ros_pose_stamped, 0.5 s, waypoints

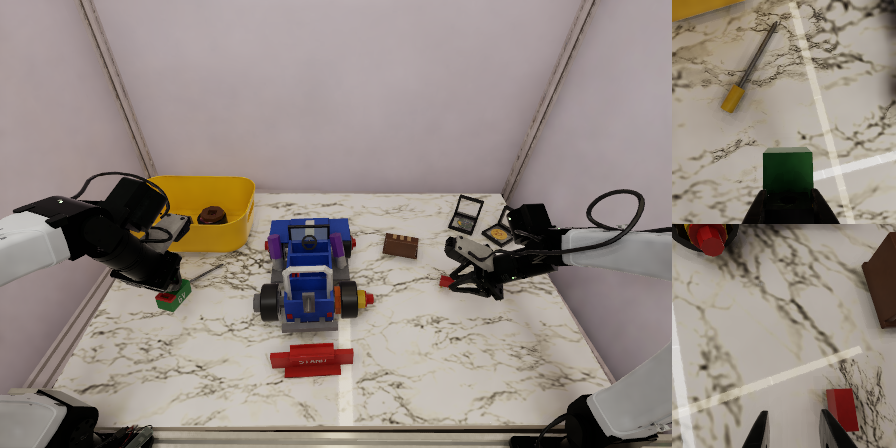R 313 -268 81, 27 66 -70, 95 -31 7, 28. L 257 318 142, 38 -6 -92, -24 -97 -3, 26. Camera -161 -1 647, 76 0 -65, 0 -100 1
right_pose: {position: {x: 0.3125, y: -0.2679, z: 0.0806}, orientation: {x: -0.740, y: -0.550, z: -0.331, w: 0.201}}
right_gripper: {position: 0.0281}
left_pose: {position: {x: 0.2571, y: 0.3175, z: 0.1417}, orientation: {x: 0.973, y: -0.124, z: 0.194, w: 0.007}}
left_gripper: {position: 0.0258}

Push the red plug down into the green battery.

right_pose: {position: {x: 0.3453, y: -0.3104, z: 0.0750}, orientation: {x: -0.757, y: -0.557, z: -0.278, w: 0.197}}
right_gripper: {position: 0.0283}
left_pose: {position: {x: 0.2855, y: 0.2528, z: 0.1724}, orientation: {x: 0.938, y: -0.282, z: 0.192, w: 0.055}}
left_gripper: {position: 0.0000}
